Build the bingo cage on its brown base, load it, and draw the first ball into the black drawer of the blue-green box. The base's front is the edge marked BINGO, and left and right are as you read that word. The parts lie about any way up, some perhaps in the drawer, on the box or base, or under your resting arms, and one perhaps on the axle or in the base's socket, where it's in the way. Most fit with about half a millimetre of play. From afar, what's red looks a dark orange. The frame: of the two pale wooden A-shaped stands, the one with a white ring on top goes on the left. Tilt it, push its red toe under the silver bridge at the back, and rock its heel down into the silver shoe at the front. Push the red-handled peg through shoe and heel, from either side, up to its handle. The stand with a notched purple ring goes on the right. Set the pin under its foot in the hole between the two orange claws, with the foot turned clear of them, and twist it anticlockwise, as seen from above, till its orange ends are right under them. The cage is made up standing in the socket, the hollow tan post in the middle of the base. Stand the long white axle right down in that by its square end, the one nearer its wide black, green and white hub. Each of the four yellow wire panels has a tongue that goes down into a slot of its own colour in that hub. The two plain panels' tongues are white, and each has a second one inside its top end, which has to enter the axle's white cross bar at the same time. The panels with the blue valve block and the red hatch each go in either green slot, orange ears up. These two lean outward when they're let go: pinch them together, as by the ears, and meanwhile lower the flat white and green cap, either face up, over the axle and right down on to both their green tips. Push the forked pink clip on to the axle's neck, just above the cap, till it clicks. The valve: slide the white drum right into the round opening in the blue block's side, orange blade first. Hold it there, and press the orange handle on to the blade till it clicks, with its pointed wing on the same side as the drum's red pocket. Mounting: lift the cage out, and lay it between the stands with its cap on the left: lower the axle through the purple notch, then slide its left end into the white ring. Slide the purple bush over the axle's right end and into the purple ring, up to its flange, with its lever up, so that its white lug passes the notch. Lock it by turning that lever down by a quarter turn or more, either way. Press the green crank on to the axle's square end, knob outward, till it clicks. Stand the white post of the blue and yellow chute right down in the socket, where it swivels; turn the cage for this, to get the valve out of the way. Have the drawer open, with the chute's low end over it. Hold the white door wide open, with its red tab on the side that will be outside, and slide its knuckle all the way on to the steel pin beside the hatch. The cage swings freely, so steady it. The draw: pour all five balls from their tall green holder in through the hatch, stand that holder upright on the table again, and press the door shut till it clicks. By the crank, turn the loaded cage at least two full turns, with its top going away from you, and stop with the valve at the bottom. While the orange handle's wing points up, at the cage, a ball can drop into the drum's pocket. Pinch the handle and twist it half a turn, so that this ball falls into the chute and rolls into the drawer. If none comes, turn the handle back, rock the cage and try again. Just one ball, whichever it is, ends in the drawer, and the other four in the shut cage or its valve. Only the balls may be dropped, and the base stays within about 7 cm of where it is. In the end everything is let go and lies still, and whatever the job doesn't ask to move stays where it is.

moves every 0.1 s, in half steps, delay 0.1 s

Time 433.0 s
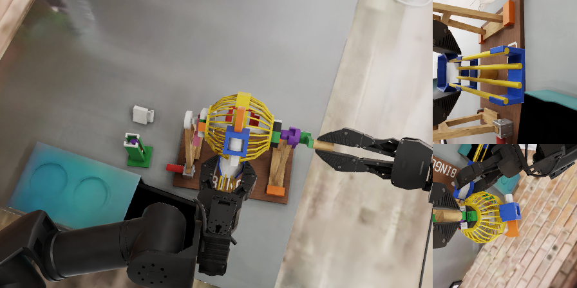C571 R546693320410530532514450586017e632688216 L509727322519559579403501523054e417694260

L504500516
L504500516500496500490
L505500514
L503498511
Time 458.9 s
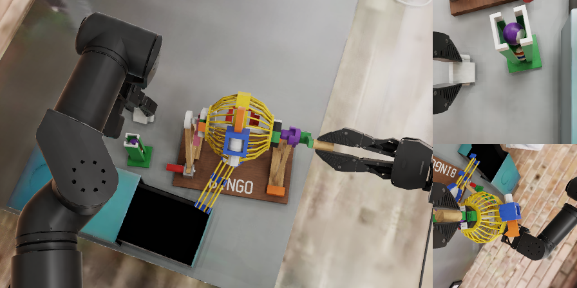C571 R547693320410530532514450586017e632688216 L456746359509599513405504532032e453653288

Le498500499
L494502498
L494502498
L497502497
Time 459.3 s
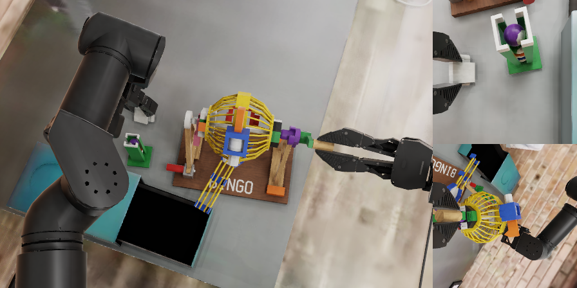C571 R547693320410530532514450586017e632688216 L457746359509599512405505532032e455653288

L495502496
L497502497
L497502497
L496502499
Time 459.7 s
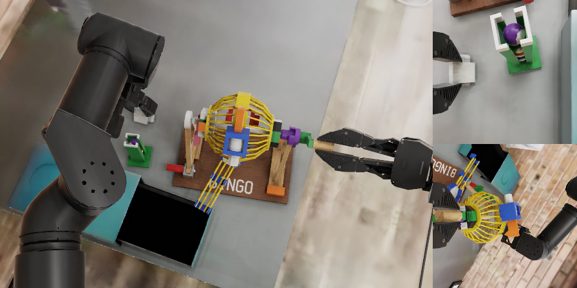C571 R547693320410530532514450586017e632688216 L457746359509599512405505532032e455653288

L496502499
L497502497
L497502497
L497502497
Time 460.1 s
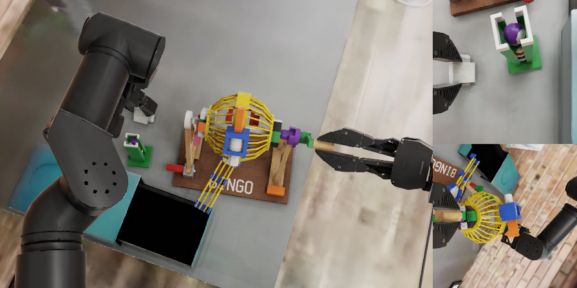C571 R547693320410530532514450586017e632688216 L457746359509599512405505532032e455653288

hold
hold
R498506491 L499494498
R497514482 L499486498
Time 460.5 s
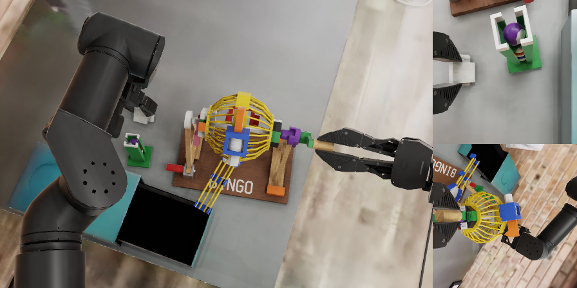C571 R547693319410530532514450585017e632688216 L456746359509599512405505532032e454653288

R497520481 L500478500
R497522482 L501474502
R497524487 L501474502
R497524489 L501476502
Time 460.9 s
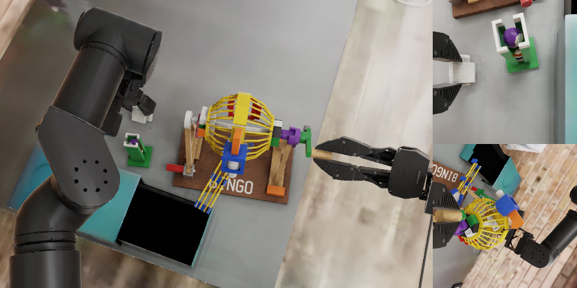C571 R546696316410530532513450585017e631689213 L456742359508599512405504532032e453650288

R498516493 L501484502
R499518496 L501486502
R499520496 L499484502
R499520496 L501482502
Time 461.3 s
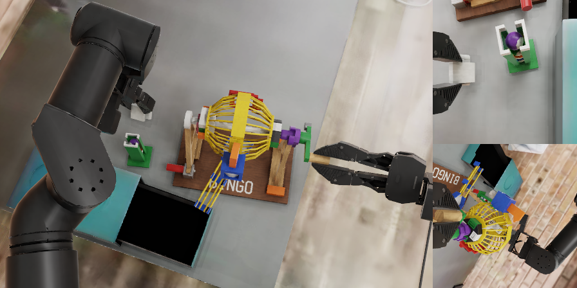C571 R546700315410529532513449585017e630690212 L456739359508599512405504532032e452648288

R500518500 L501484502
R499518502 L502486501
R499516502 L502486501
R499512502 L501486502
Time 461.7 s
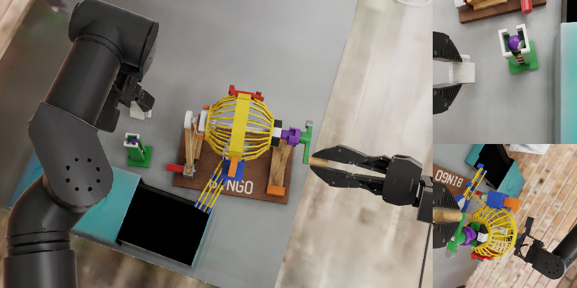C571 R546703315410530532514450585017e629691211 L456737359508599512405504532032e452647288

R499510502 L501488502
R499510502 L499488502
R499510504 L499490502
R499510504 L499490502
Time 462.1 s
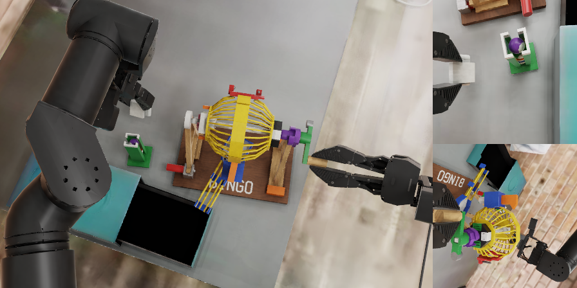C571 R546705316410529532514450585017e629692212 L456735359509599512405505532032e452646288

R499508502 L499492502
R499506502 L501490502
R499506502 L499492502
R499506502 L499492502
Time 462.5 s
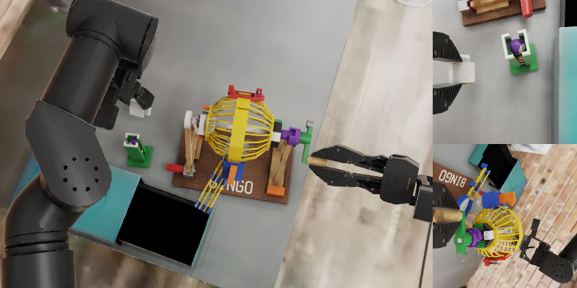C571 R546706317410529532514450585017e628692212 L456734359509599512405505532032e452645288

R499504502 L498494501
R499504502 L499494502
R499504502 L500494500
R499506502 L498492501
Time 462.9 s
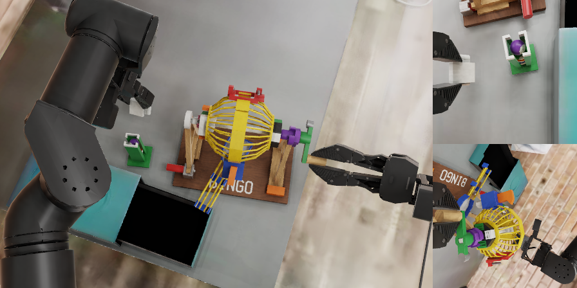C571 R546707317410529532514450585017e628693213 L456733359509599512405505532032e452645288

R499506502 L499492502
R499506504 L499492502
R499506504 L499492502
R499504502 L499494502
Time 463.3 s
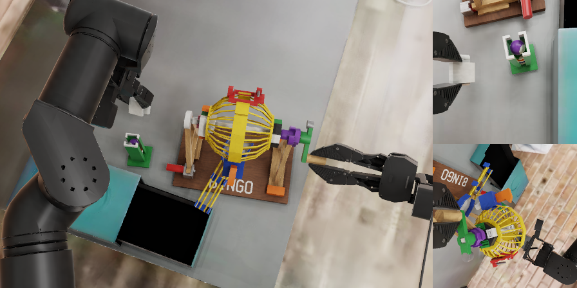C571 R546708318410529532514450585017e628693213 L456732359509599512405505532032e451644288

R499504502 L499494502
R499504502 L499494502
R499504502 L499494502
L500496500
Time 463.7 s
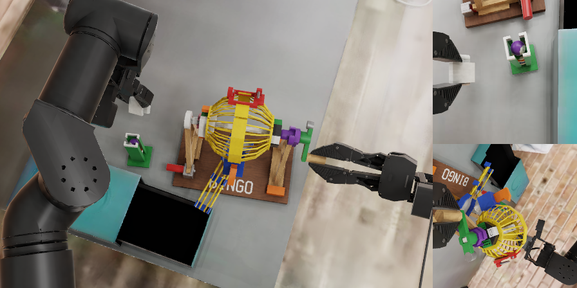C571 R546708318410529532514450585017e627693214 L456731359509599512405505532032e452644288

hold
hold
L501496502
L501496502
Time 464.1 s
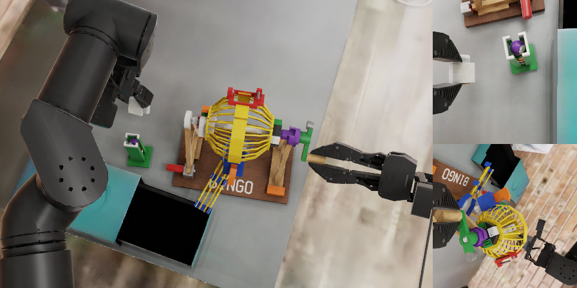C571 R546709319410529532514450585017e627694214 L456731359509599512405505532032e451644288

hold
hold
hold
L506484510504504501490e496488499
L523444529513514506490e495460496
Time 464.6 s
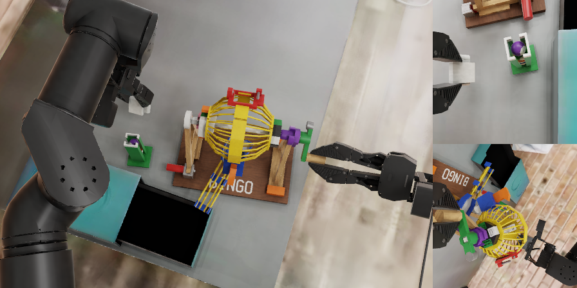C571 R546709319410529532514450585017e627694214 L457731359509599512405504532032e451642288

L544390551525528509490e492426492
L564342561532540511490e491400481
L576316556538544514490e493388471
L585310540539544517490e492386461
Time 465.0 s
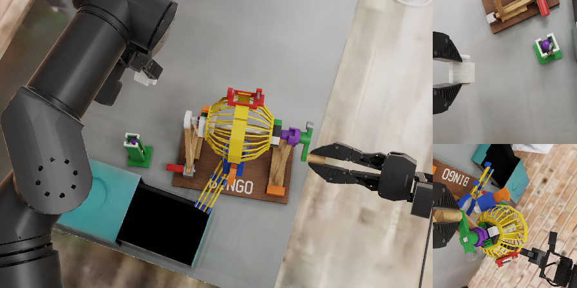C571 R546709319410529532514450585017e627694214 L465707369505596528414490551032e450628285

L577324523538542519490e491396456
L562360507531534515490e489418458
L538414498520520510490e491450471
L513464497509508505490e497480487
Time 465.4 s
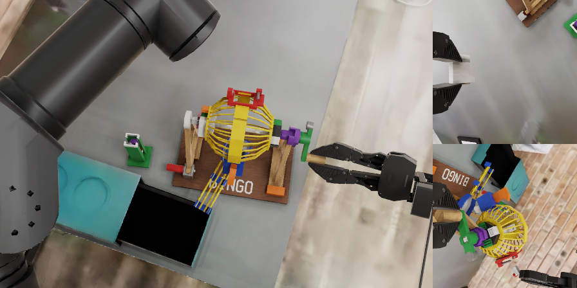C571 R546709319410529532514450585017e627694214 L479676373505587549432467566032e449610278

L505494497
hold
hold
hold
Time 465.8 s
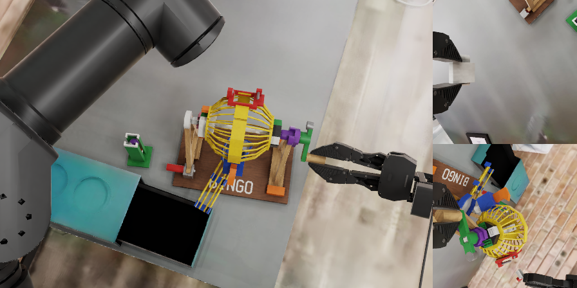C571 R546709319410529532514450585017e627694214 L480673373505586551434465567032e448607276

L498496506e500500500
L495490519508506502490e492498498
L493484533517514507490e477494494
L493478542523522508490e465492490
L500470544525530509490e458490486
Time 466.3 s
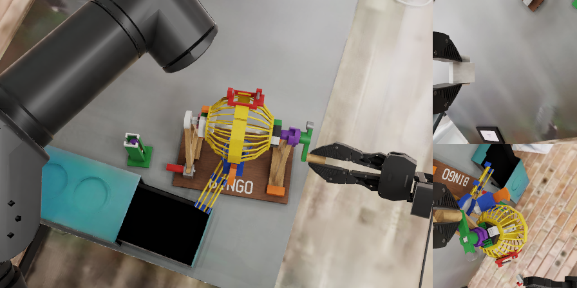C571 R546709319410529532514450585017e627694214 L480670378507582557440457568032e445607275

L510470538526538511490e450490484
L529472522527546514490e443492480
L550480499525554513490e440492477
L570492471522560512490e437494472
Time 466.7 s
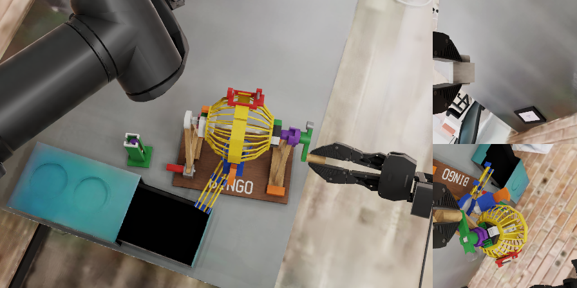C571 R546709319410529532514450585017e627694214 L484663386520569570466438571032e434605272

L583504440520564512490e436496470
L591516409516568511490e436500468
L593528380510570509490e441502467
L588534360506566508490e446504469
